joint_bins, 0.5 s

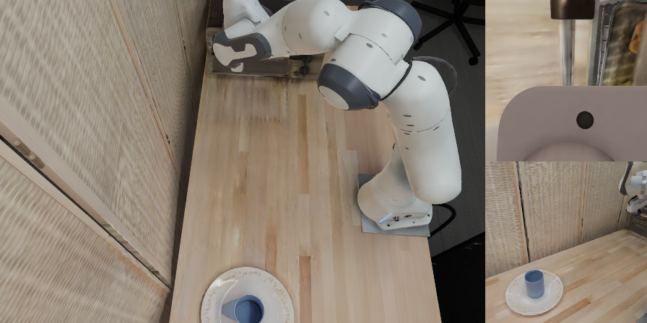R joints 1 30 -43 -113 20 143 -7, 481 -428 196, 2 -21 -98, 0 -98 21, 11. Camera 412 447 1127, 3 -45 -89, -100 -7 0

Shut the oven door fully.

107 135 138 151 135 105 117 0
